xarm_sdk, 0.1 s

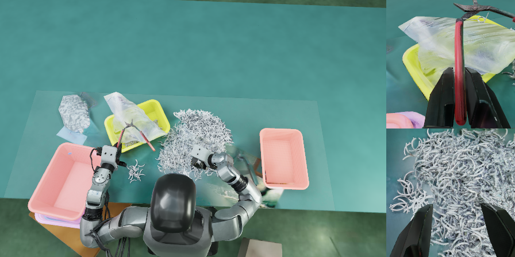R 260 -35 96, 21 63 -75, 95 -33 -1, 45. L 273 274 168, 92 -10 -38, -16 -98 -12, 9. Camera -4 -31 1113, 37 2 -93, 7 -100 1
right.set_servo_cartesian([259.5, -34.8, 96.4, -179.1, -41.2, 70.4])
right.set_gripper_position(472)
left.set_servo_cartesian([272.9, 274.3, 167.9, -162.6, -66.8, -25.3])
left.set_gripper_position(98)

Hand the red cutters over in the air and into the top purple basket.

right.set_servo_cartesian([228.0, -17.0, 75.2, -179.2, -39.0, 74.3])
right.set_gripper_position(497)
left.set_servo_cartesian([245.7, 348.6, 198.6, -154.0, -59.9, -33.0])
left.set_gripper_position(0)
